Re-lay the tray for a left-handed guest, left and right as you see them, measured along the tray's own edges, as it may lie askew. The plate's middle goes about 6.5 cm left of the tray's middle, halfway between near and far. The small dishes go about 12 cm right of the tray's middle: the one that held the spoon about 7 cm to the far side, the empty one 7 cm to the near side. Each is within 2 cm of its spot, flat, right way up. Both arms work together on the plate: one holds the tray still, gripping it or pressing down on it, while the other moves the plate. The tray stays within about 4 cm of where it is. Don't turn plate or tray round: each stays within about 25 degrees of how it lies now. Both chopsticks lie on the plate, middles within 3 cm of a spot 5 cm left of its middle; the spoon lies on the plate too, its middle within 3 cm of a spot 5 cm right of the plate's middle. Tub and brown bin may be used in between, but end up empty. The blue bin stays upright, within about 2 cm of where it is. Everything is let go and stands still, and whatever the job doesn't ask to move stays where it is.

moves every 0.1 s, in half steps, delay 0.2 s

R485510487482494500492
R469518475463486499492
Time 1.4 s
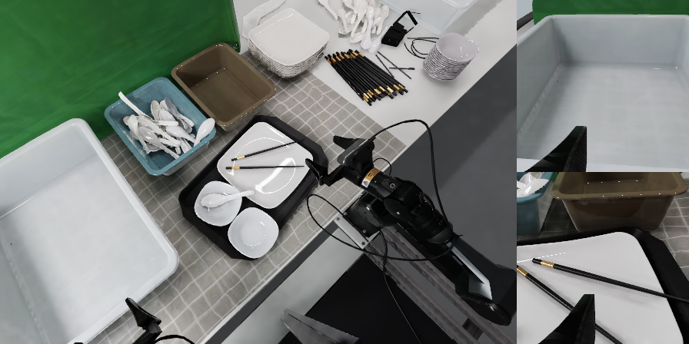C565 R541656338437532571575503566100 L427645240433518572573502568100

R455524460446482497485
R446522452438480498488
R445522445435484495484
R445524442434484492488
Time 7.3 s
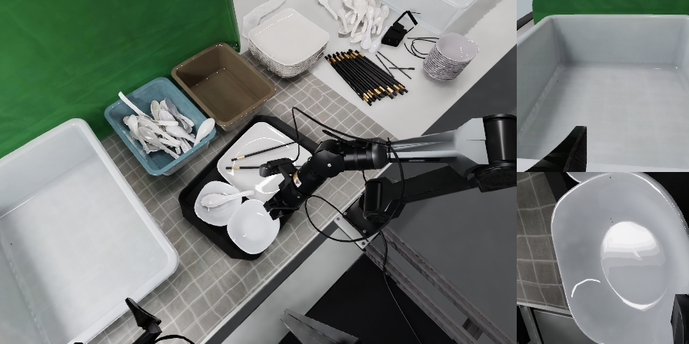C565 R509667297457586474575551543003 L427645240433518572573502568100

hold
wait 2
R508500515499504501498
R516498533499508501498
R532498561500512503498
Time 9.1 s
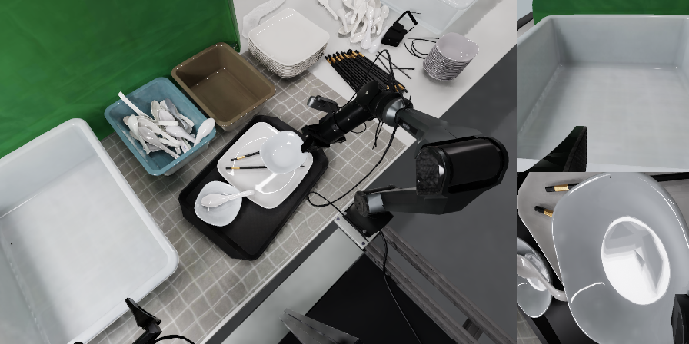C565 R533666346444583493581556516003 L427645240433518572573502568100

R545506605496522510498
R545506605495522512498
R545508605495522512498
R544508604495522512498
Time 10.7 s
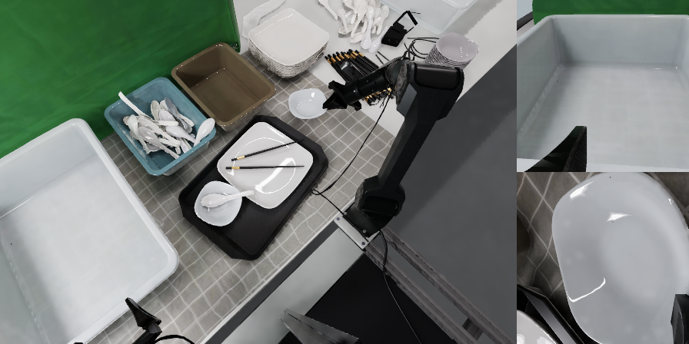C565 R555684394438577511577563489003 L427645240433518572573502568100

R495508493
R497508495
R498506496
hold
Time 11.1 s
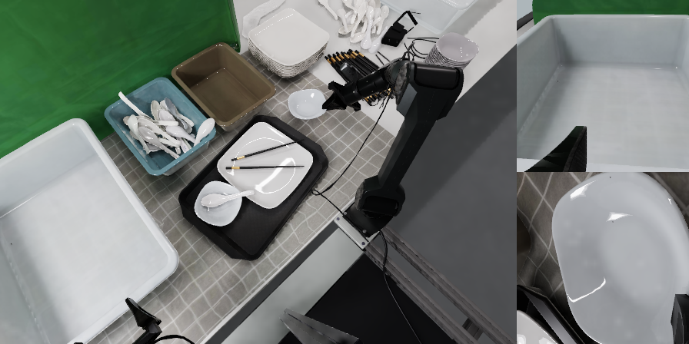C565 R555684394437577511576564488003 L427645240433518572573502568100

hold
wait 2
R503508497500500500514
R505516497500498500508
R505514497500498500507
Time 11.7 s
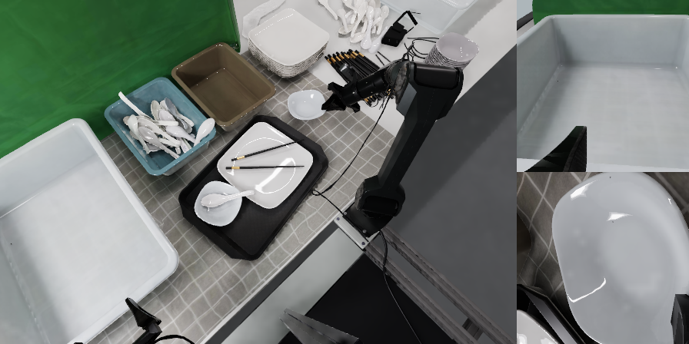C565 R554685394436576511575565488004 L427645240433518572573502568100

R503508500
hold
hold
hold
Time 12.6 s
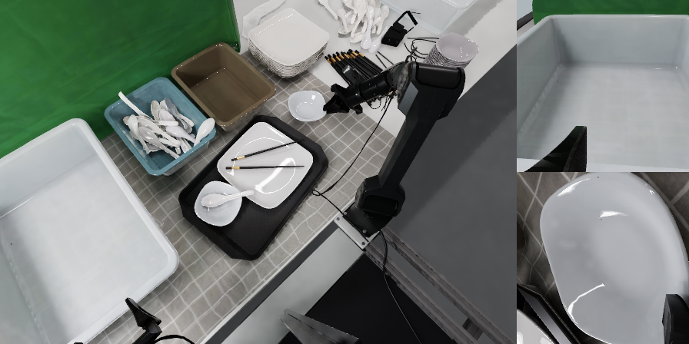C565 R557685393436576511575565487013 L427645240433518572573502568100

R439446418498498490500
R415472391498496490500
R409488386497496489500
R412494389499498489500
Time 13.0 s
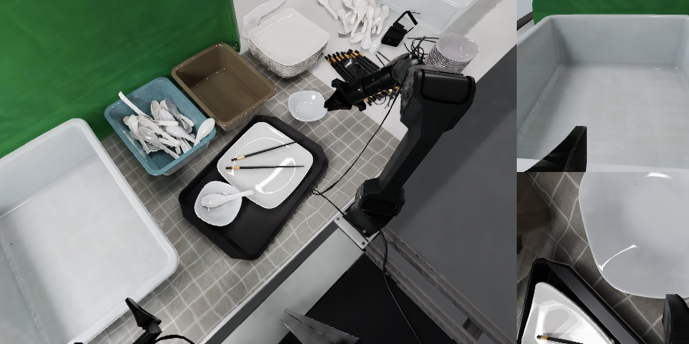C565 R552674385438578510577563486013 L427645240433518572573502568100

R412494391499500489500
R411494393501502490505
R411492396501504490505
R411492396501504490500
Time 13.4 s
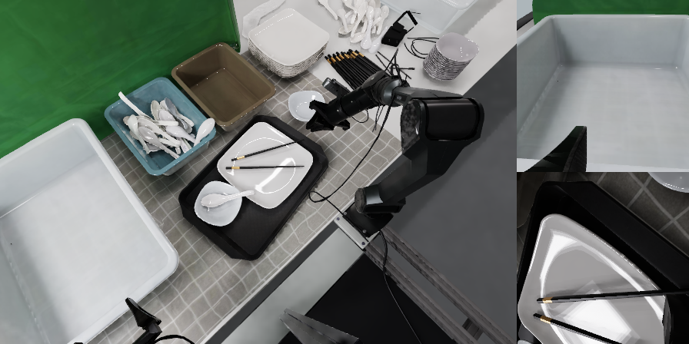C565 R537673364443582507581557488014 L427645240433518572573502568100

R412492394501504490500
R417494398501504490500
R421494402502504491500
R426492412504504493500
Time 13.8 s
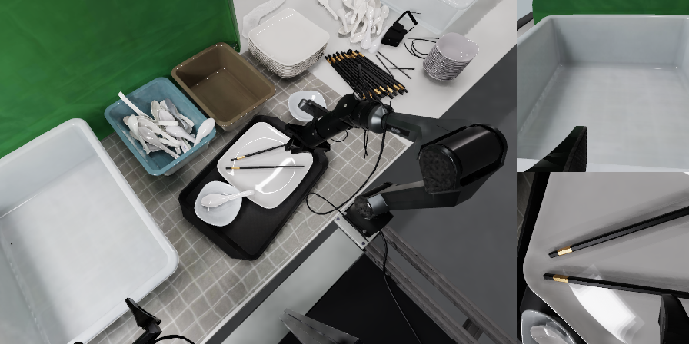C565 R521673345448585505584552488017 L427645240433518572573502568100

R431492419503504494500
R429490423504504496500
R424486423503504497500
R416494419503504497500
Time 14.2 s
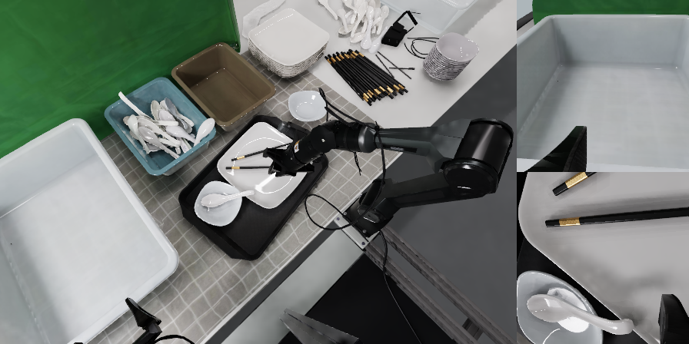C565 R509673328454589504588546487017 L427645240433518572573502568100

R413502414503504497500
R424510426503502497500
R436514440
R458508465
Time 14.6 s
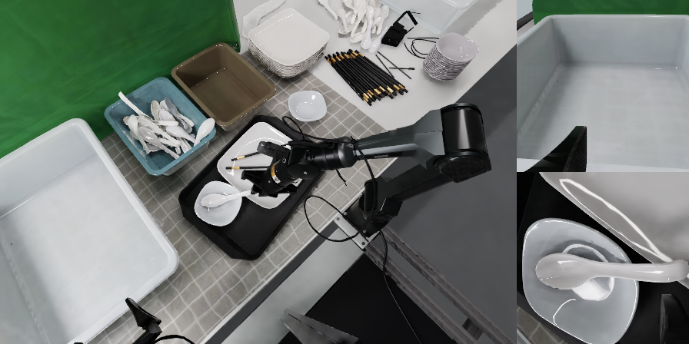C565 R497674313459591504590541486017 L427645240433518572573502568100

R475500486
R484492497
R487492499
R487492499
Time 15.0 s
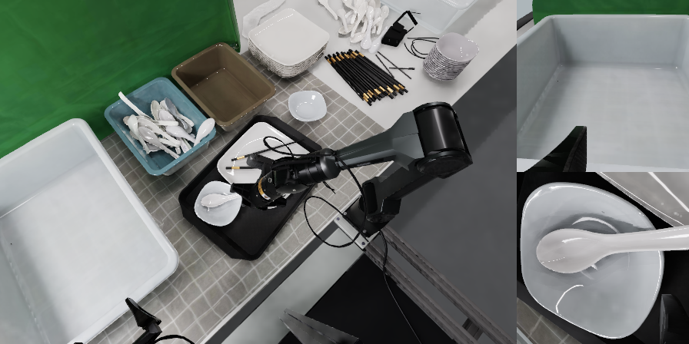C565 R493677308461592505591540485017 L427645240433518572573502568100

R487492499
R490492499
R493496499
hold
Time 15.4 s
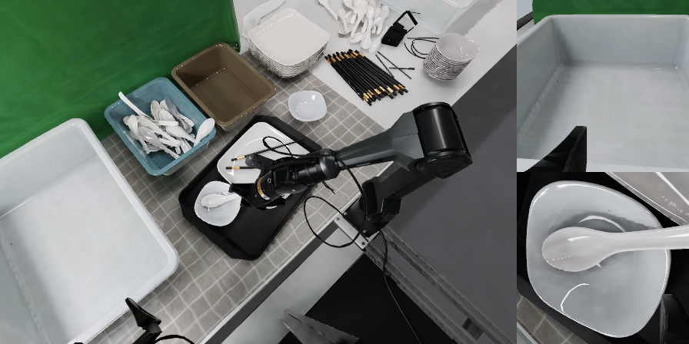C565 R492676308459591506590541486017 L427645240433518572573502568100

hold
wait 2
R492518500
R482538502500500497500
R478548504
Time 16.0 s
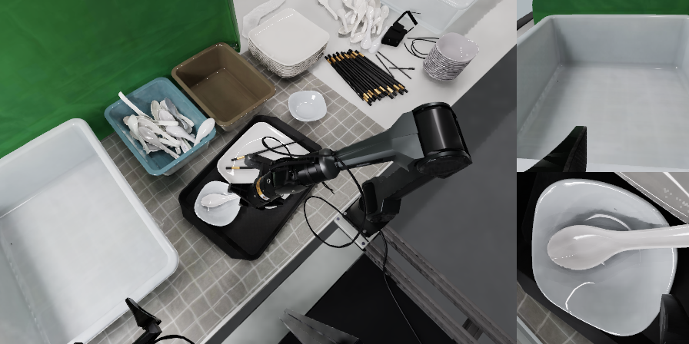C565 R491676308459591506590542486017 L427645240433518572573502568100

R478548504
R482538505
R485530505
R490516505
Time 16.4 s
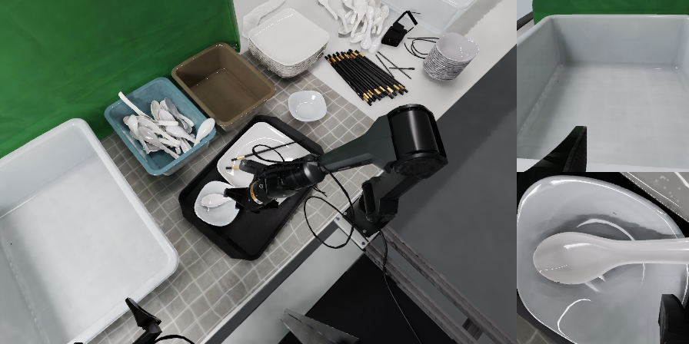C565 R488684308460592506591540487017 L427645240433518572573502568100

R496508504
R499502504
R499500504
R500500506
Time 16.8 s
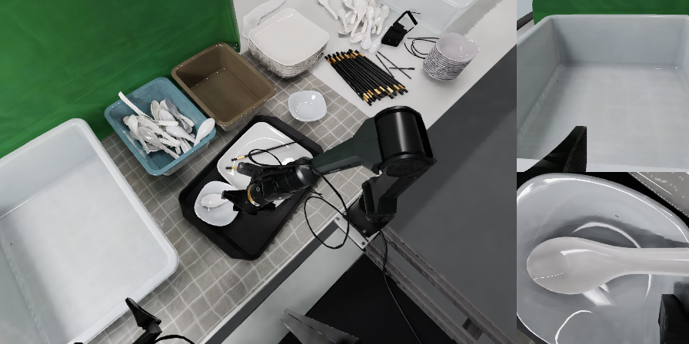C565 R486687308460591506590541487017 L427645240433518572573502568100

R502500504
R502500504
R500500503500502500483
R501500501500500500483
R501500501500500500494
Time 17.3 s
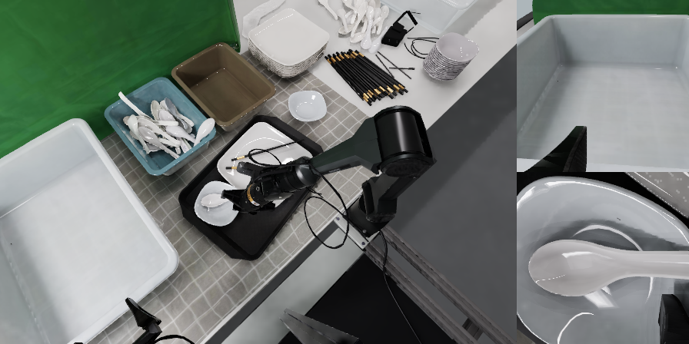C565 R486687308459591506590541487012 L427645240433518572573502568100

R507504501500500497494
R507504501500500497495
R507476501
R507450501
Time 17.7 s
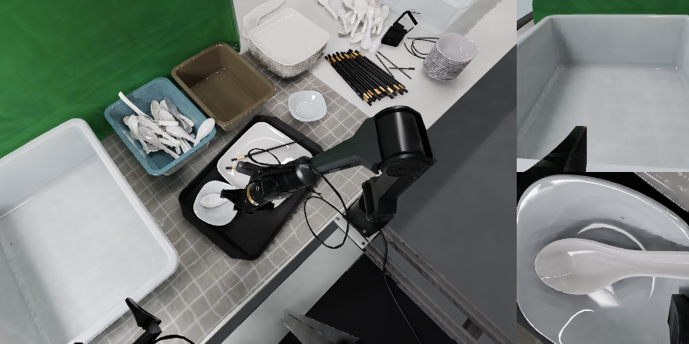C565 R485686308458591506590542487006 L427645240433518572573502568100

R506428500
R508422500
R511420499
R504412498
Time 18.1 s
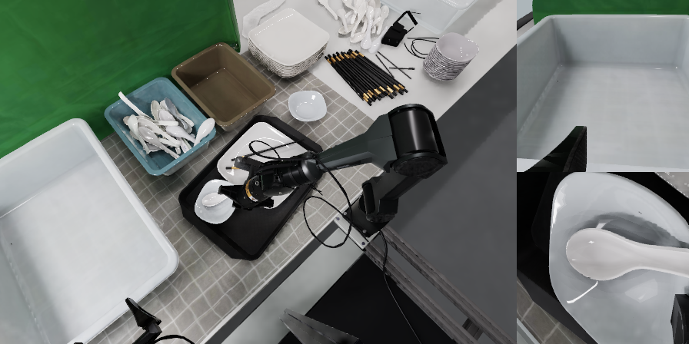C565 R485679308459591506590542488003 L427645240433518572573502568100

R493430496
R491456498500500506498
R493476496
R493482496
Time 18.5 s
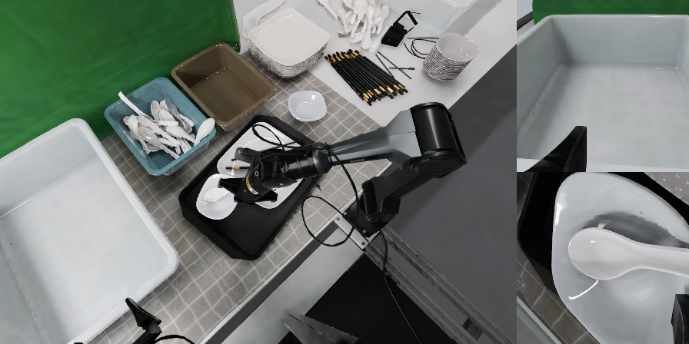C565 R487669309462592506591538487003 L427645240433518572573502568100

R491480495499500507498
R490480496499500507498
R491484498499500507498
R494490497
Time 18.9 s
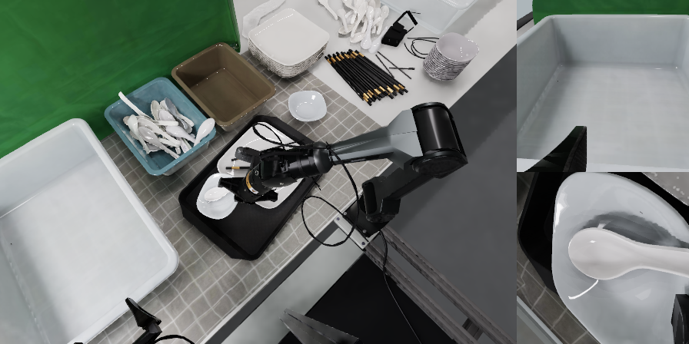C565 R487669309462592507591539487003 L427645240433518572573502568100

R497494497
R499498499
hold
hold
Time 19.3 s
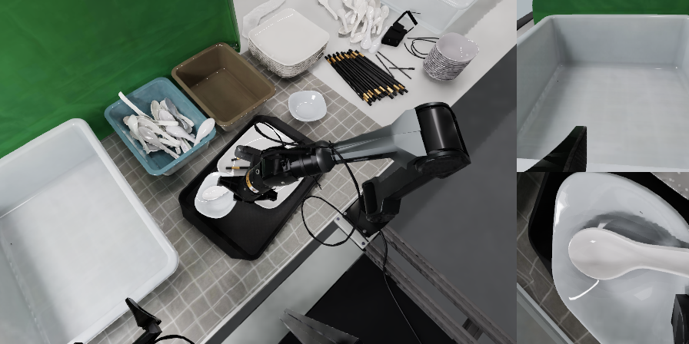C565 R486667309460592507591540487003 L427645240433518572573502568100

hold
hold
hold
hold
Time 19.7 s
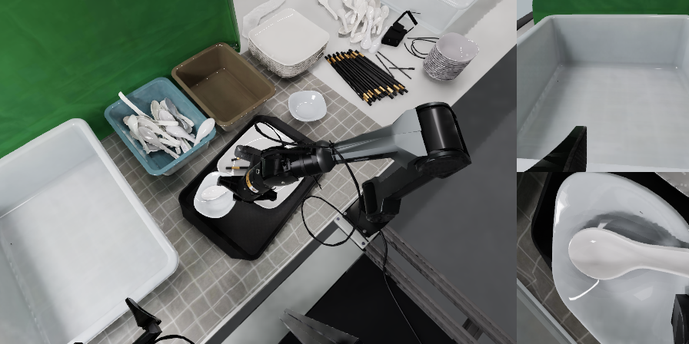C565 R486667309460591506590541487003 L427645240433518572573502568100

hold
R523502513
R544504526500502500498
R573504544501504501498
R592506556503504503498
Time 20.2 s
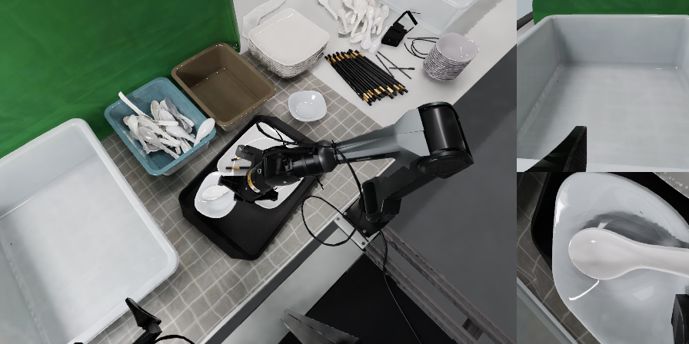C565 R488667309459591506590541487003 L427645240433518572573502568100

R602504563503504503498
R604506564503504503498
R604504561502502504498
R607506561502502504498
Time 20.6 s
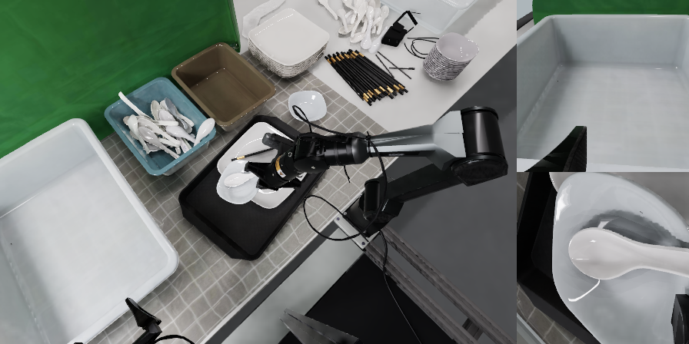C565 R503667319458590508589543483003 L427645240433518572573502568100

R606506558502500504498
R606508555501500501498
R605508551500498503498
R603506550
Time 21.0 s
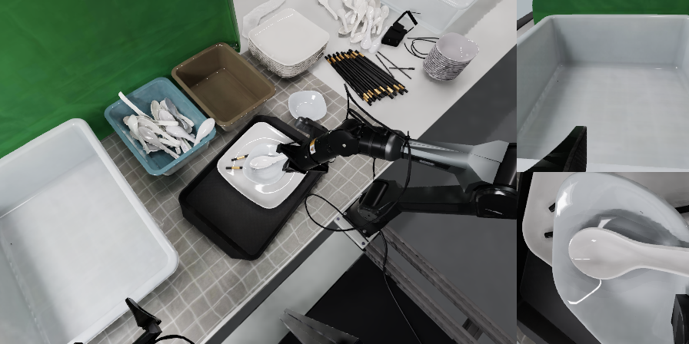C565 R521667331454588512586547479003 L427645240433518572573502568100

R602506548499496504498
R600504547497496506498
R599506549497496506498
R599504551496496507498
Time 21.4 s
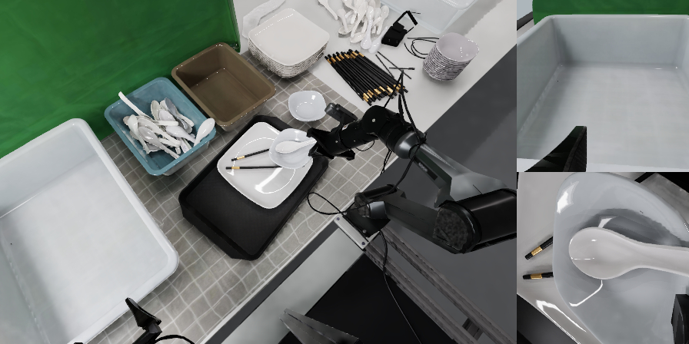C565 R539667342453587516584549477003 L427645240433518572573502568100

R598502556498498509498
R598500556499498510498
R598502558499498510498
R598502558498498511498
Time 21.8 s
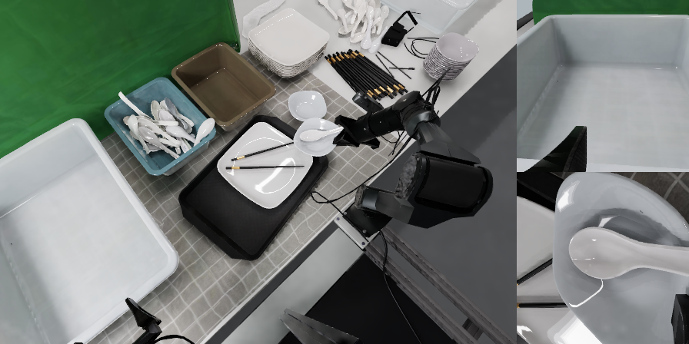C565 R558668352453586517583550475002 L427645240433518572573502568100

R594514554498500511498
R591528552498500511498
R560556532498498509498
R532574515496496507498
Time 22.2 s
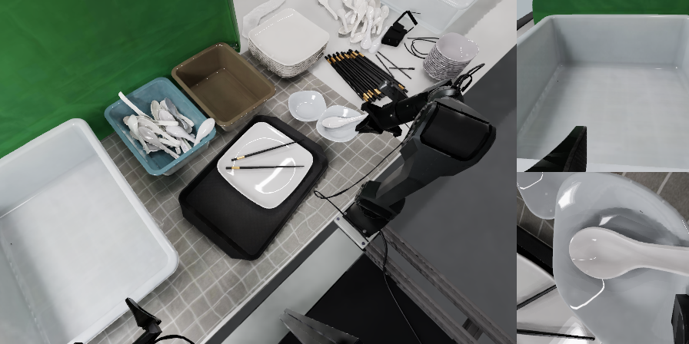C565 R575670364450585520580553473002 L427645240433518572573502568100

R509572505497496506498
R499560499497498506498
R493536496499498507498
R491518495498498509498
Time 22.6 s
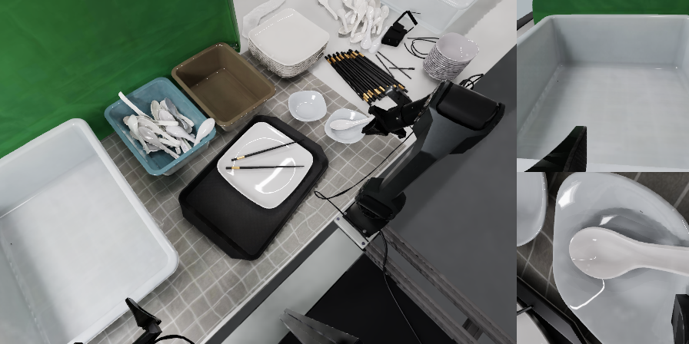C565 R582680367450584519580554474002 L427645240433518572573502568100

R490508493496498507498
R490506493496500507498
R490506493496500507498
R490506493496500507498
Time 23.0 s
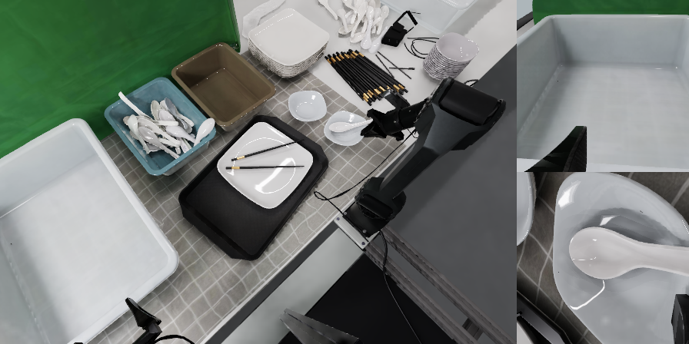C565 R583683368449584519580554475002 L427645240433518572573502568100

R491506492496498507498
R493504493496498504498
R493502493
R494502495
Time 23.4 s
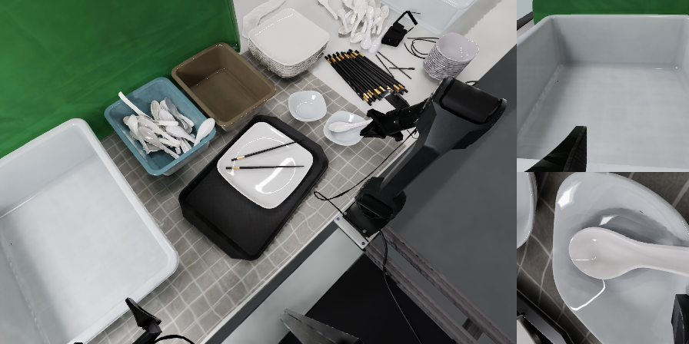C565 R582683368448583519579555473002 L427645240433518572573502568100

R497502495
R498502496
R498500496
hold
hold
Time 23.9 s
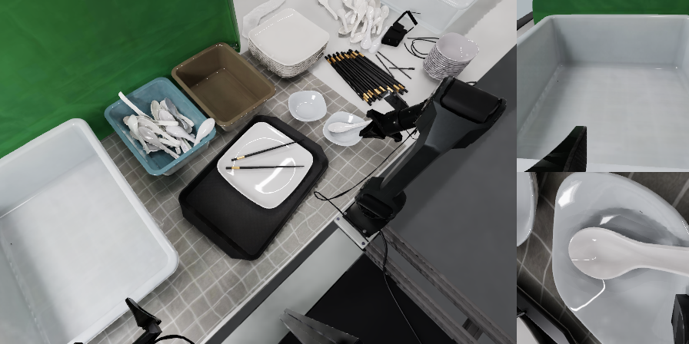C565 R582684367447583519578556473002 L427645240433518572573502568100

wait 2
R503508500500500500514 L512484519497510489495
R507516498500500500507 L525468538494522476495
R510522498 L542450564488534462489
R513524501 L554444584485542454491
R514516505504502496506 L563450592478542453488
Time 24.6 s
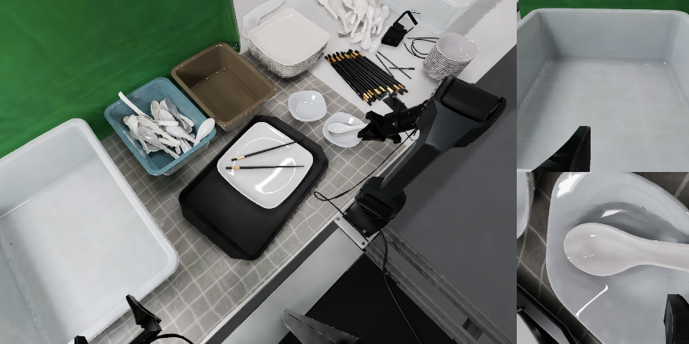C565 R581685366446582516578557473010 L429642243439524576578498563094

R512508508504502496506 L567460593476540455491
R520484507505504497500 L580472599469538456486
R530464503504504498500 L592478604465536458489
R530440503505492491500 L603492604461534465485
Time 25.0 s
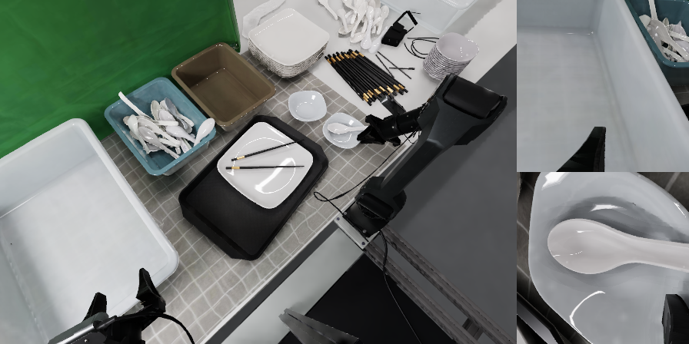C565 R582687365446582516578557474013 L440633258469545583589482543077

R523422504508480485500 L613502599460534470489
R478426507510464477500 L624518587459532474485
R434438508511454472500 L629526578458530478490
R400460510514446470505 L637536564459526482485
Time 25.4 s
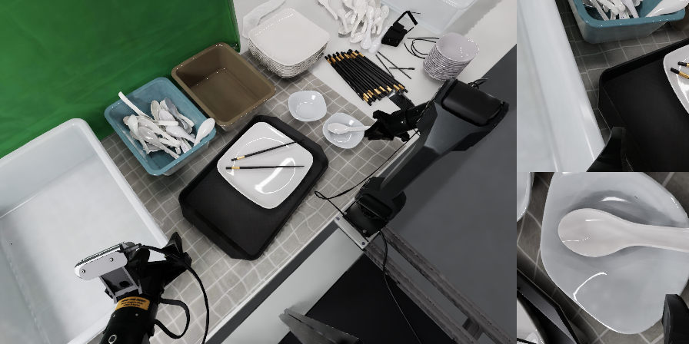C565 R584679364448584513582554480013 L456631276496566575592473529058

R389476510514446470505 L642544555461524487489
R384488509515448468500 L643552535463522491485
R385492512515450468500 L643556524463522493489
R383490516517450469500 L634572510463520496485
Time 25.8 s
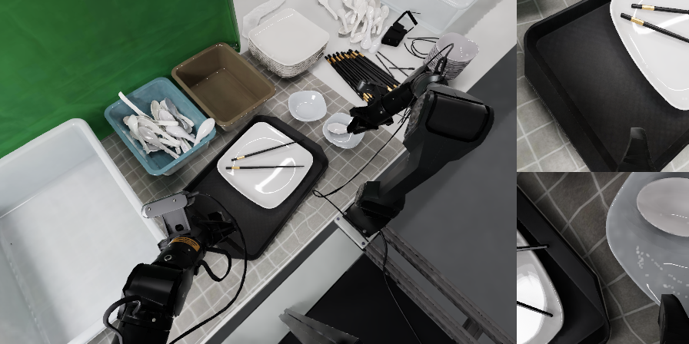C565 R567674364459591501590541512017 L479637287513581557593470520038

R385488520520450469500 L625584502463516499490
R382484526521450471505 L593586495463488499490
R378486528521450473505 L566582489462462501493
R380496526518450474500 L539578487460444502491
